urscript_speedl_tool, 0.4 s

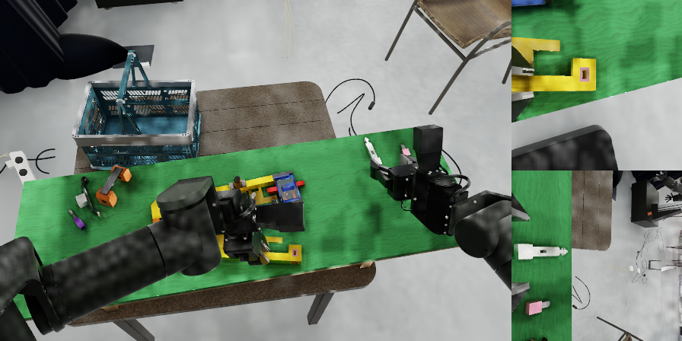R 295 735 503, -15 54 83, 98 0 18, 62. L 10 766 301, 34 94 -2, -6 0 -100, 16. Camera 937, 0 84 55, 100 0 0

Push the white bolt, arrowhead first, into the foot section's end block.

speedl(in_tool([-0.026, 0.001, 0.070, 0.00, 0.01, 0.01]), a=5) # right
rq_move(150) # right
speedl(in_tool([0.001, 0.001, 0.001, 0.00, 0.00, 0.00]), a=5) # left
rq_move(255) # left
